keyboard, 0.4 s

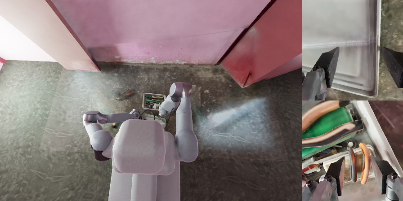R 103 1344 372, -2 92 39, 87 21 -44, 37. L -86 1400 199, 24 97 -4, -95 24 17, 57. Camera 1433, -1 95 30, 100 1 0

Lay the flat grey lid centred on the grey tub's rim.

R> d4 r83 s15 k2 e10 j2 z3
